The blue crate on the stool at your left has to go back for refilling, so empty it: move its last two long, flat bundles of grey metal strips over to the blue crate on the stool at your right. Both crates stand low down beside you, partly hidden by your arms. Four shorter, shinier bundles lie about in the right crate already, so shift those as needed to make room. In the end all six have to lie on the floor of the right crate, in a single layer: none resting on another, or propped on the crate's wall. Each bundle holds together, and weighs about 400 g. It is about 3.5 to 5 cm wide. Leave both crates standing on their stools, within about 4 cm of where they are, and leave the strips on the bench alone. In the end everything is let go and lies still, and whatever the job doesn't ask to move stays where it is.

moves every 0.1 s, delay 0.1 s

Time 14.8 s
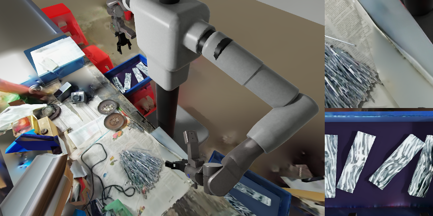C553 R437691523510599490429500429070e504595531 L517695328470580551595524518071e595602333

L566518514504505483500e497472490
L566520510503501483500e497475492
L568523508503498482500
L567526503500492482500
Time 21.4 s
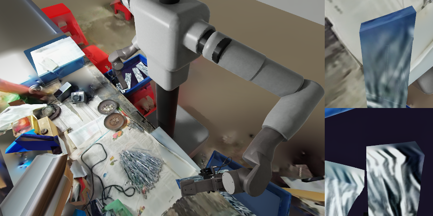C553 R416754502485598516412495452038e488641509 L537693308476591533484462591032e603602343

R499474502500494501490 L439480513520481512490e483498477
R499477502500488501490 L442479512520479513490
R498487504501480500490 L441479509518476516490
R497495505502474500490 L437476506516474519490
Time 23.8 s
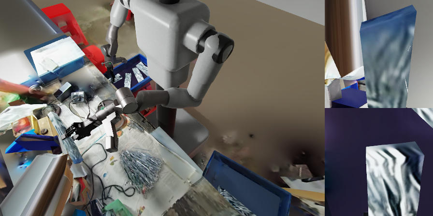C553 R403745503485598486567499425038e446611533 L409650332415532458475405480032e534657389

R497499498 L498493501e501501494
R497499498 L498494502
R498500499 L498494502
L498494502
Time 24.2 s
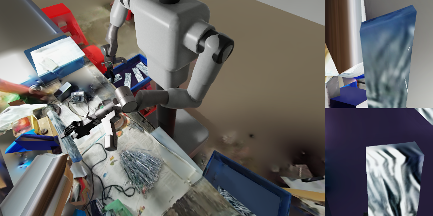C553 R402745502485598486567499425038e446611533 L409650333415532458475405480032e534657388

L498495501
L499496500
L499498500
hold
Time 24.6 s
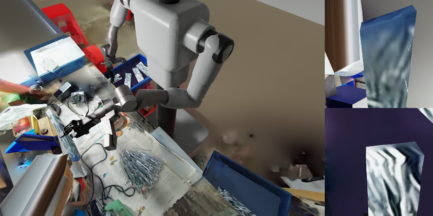C553 R402745502485598486567500425038e446611533 L409648333415531458476405480032e534657388

hold
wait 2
R499509498
R499517495
R499520495
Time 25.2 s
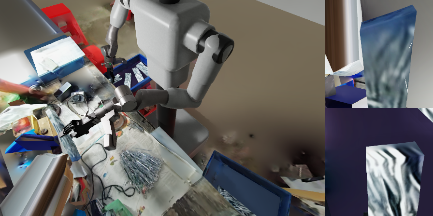C553 R402748502485598486567500426038e446613532 L408648333414530458476405480032e534657388

R499518497
R498513499
R499508499
R499504499500500500514
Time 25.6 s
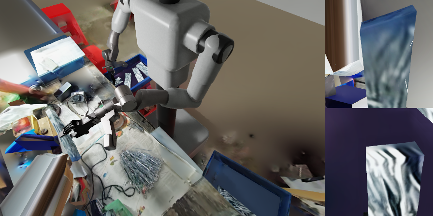C553 R402754501485598486567499426038e447619529 L408648333414530458476405480032e534657388

R499502499500500500512e493498499
R500500500500500500510e493497499
R500500502
R502488503
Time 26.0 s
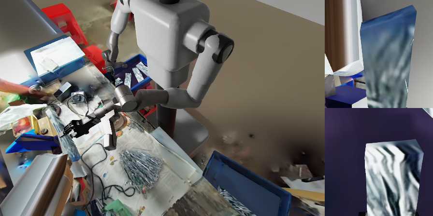C553 R401755501485598485567499426049e445618529 L408648333414530458476405480032e534657388

R504476504
R508467508501505499500
R514465510501511499500
R521476513501522497500
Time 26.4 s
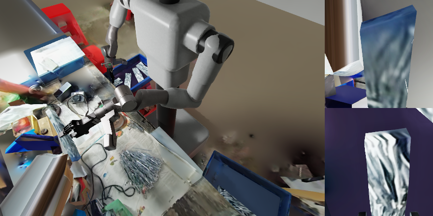C553 R402744502483598486561499421049e445610533 L408648333414530458476405480032e534657388

R526489516502530496500
R528493515501535496500
R527492512500536497500
R525492512500536497500e537502505
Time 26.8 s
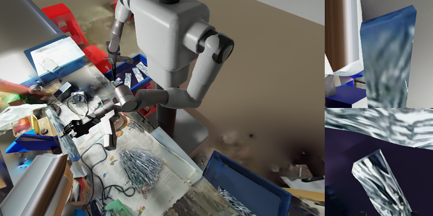C553 R411739507483598496521499402049e456606537 L408648333414530458476405480032e534657388

R524493512500537497500e536503502
R521493510500537497500
R521494508499536498500
R517496505498536499500
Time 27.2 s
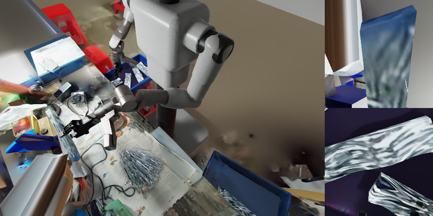C553 R419736512487599504468500405049e471608537 L408648333414530458476405480032e534657388

R516497504498537498500
R513497502498537499507
R512496501498537499507
R514497501497536499506
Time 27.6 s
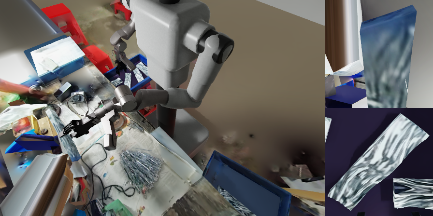C553 R426734515492599508424499436053e485614533 L408648333414530458476405480032e534657388

R513497501497536499500
R512497501498531499500
R509497500498527499500
R507498499498519499500
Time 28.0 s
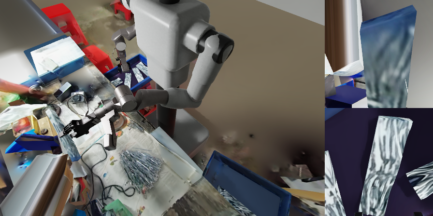C553 R431733517498600508402500479057e495618527 L408648333414530458476405480032e534657388

R504499499499513500500
R502500498499507500500
R501500497
R501500497
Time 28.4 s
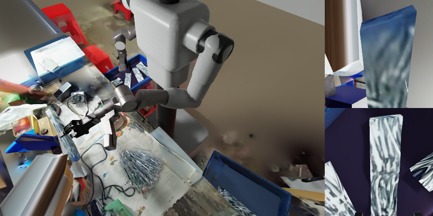C553 R432733517499600508400499495057e499620524 L408648333414530458476405480032e534657388

R501500497
R501500497
R501500498
hold
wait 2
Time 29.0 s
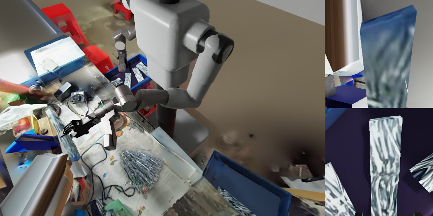C553 R432733517499600507400500495057e498621524 L408648333414530458476405480032e534657388

R500510502503500500500
R500519505506500500500
R500530506508500500500
R499537507509500501500
R500536503506500500500
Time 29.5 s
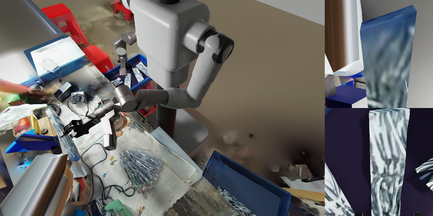C553 R433741520499599517400500495057e496625522 L408648333414530458476405480032e534657388

R500531500
R498523500
R499518500
R499511500500499500494
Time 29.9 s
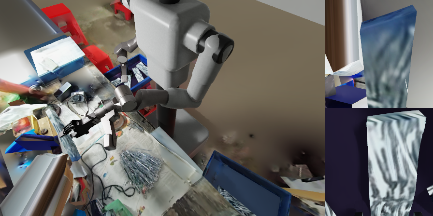C553 R433753520499598520400500495057e491632518 L408648333414530458476405480032e534657388

R500506500500499500494
R499503500501500500460
R500502500500500500460
R500502500500500500460
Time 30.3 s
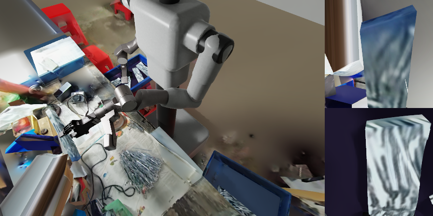C553 R432755520499598521400500495038e490633517 L408648333414530458476405480032e534657388

R500501501500500500464
R500490500500500500464
R500478500500500500464
R497474501500494501490
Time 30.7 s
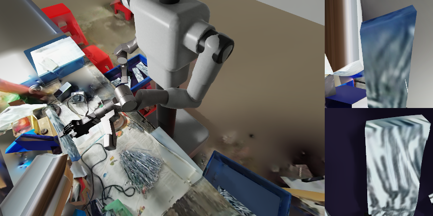C553 R433752519500598520400501495036e491632518 L408648333414530458476405480032e534657388

R497476501500489501490
R494486499501479500490
R491494498501471500490
R491499495500469500490
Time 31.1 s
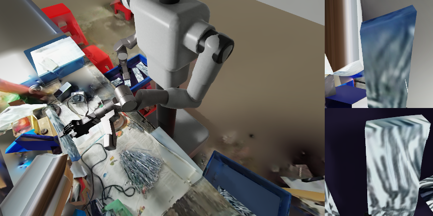C553 R430745518494598519404500473036e491626524 L408648333414530458476405480032e534657388

R492499496501469500490
R491499494501469500490
R490500492500469500490
R488500489500468500490
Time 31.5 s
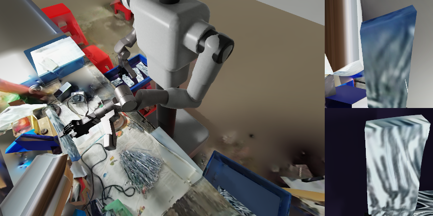C553 R426745515486598515426499433036e483620530 L408648333414530458476405480032e534657388

R488500490501468499490
R489499488501469499490
R489499486501469500490
R493500480500469500490
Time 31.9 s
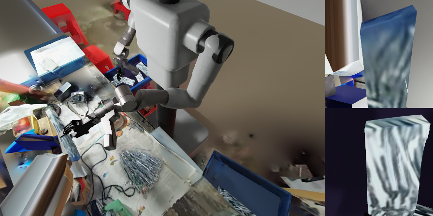C553 R421745509481598507463500407036e472616534 L408648333414530458476405480032e534657388

R495500476500469500490
R496500472500468500490
R495500470500468500490e465494499
R498499466500469500490e466496497
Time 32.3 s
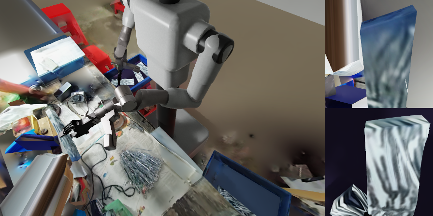C553 R419745500479598499509500400036e461613535 L408648333414530458476405480032e534657388

R501499463499468500490
R504499461499471499490
R504499465500474500490
R502499471499481500490
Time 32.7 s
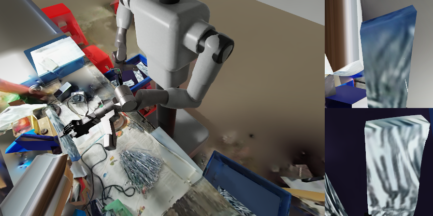C553 R420745486482598491550501413036e450613533 L408648333414530458476405480032e534657388

R501499479499487500490
R499499489499493500490
R499500495
hold
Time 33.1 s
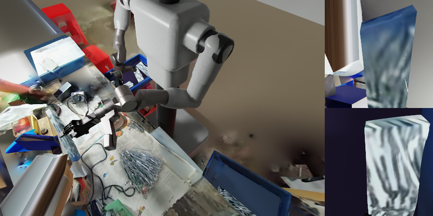C553 R421745479484598487563500423036e446614531 L408648333414530458476405480032e534657388

hold
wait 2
R500509500
R500519500
R500521500
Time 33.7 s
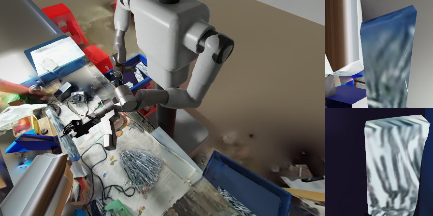C553 R421747479484598487564500423036e447616531 L408648333414530458476405480032e534657388

R499519499
R499513499
R499509498
R499504498500501501514
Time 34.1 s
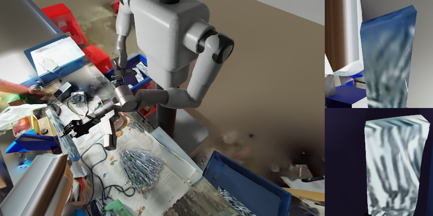C553 R421754480485598487564500423036e449621528 L408648333414530458476405480032e534657388

R499501499500501501512
R500500500500500500511
hold
R502487501
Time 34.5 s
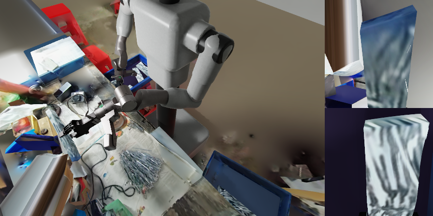C553 R421755479484598487563500423047e449621528 L408648333414530458476405480032e534657388

R502474502
R510460509
R516452514
R524463511496504488500
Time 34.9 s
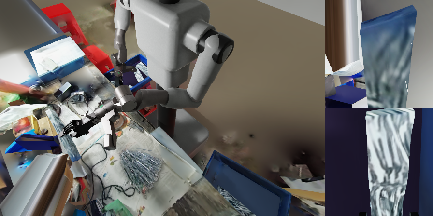C553 R422742480483598486562500422048e446612532 L408648333414530458476405480032e534657388

R528478505492509477500
R520477495488513475500
R517472485485516474500
R514470482484519475500
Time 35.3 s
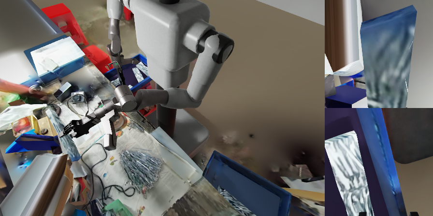C553 R432730477511595470544468416048e438598534 L408648333414530458476405480032e534657388

R511469481484521476500e503492503
R506466480483523478500
R501465479483525479500
R496462476482526480500
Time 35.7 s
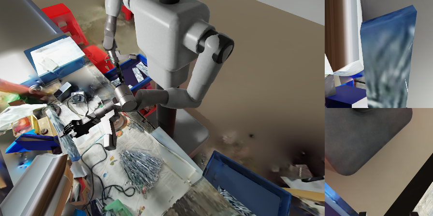C553 R437715467528575440501438422048e440595535 L408648333414530458476405480032e534657388

R491459471481526482500e532510510
R487457468480526483500e535514509
R483455463478527483500
R483455461478525483505
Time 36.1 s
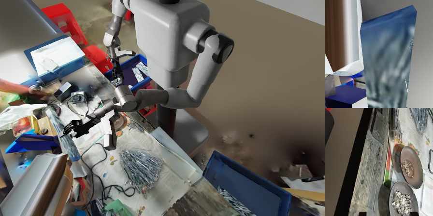C553 R433697454517547413456425451048e450598538 L408648333414530458476405480032e534657388

R486455459477524482505
R486455458476523481500
R485456457476521480500
R482457457476519479500
